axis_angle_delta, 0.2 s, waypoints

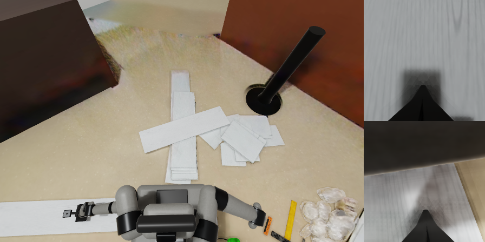R 89 -277 19, 14 77 -62, 98 -18 0, 0. L 34 659 20, -2 68 -73, 100 4 2, 0. Camera 34 -36 1331, 49 -3 -87, -2 -100 2

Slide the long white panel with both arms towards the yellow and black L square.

right position: -0.2 0.1 -0.1; rotation: 0.96 -0.15 0.25 0.4
left position: -0.6 -0.2 -0.2; rotation: -0.71 0.69 0.17 0.7
